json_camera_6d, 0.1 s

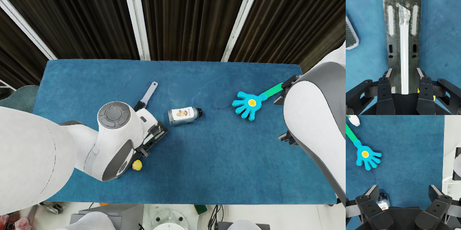R 266 12 494, -2 36 93, -7 93 -36, 85. L -129 116 739, -1 36 93, 69 67 -25, 38. Camera 775, 1 -36 -93
{"right": {"position": [0.266, 0.012, 0.494], "rotation": [0.997, 0.075, -0.007, -0.072, 0.928, -0.364], "gripper": 0.085}, "left": {"position": [-0.129, 0.116, 0.739], "rotation": [0.720, -0.645, 0.255, 0.694, 0.675, -0.252], "gripper": 0.038}}

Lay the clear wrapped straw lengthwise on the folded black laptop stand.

{"right": {"position": [0.266, 0.012, 0.494], "rotation": [0.997, 0.075, -0.007, -0.072, 0.928, -0.365], "gripper": 0.085}, "left": {"position": [-0.128, 0.116, 0.737], "rotation": [0.721, -0.645, 0.254, 0.693, 0.675, -0.254], "gripper": 0.038}}
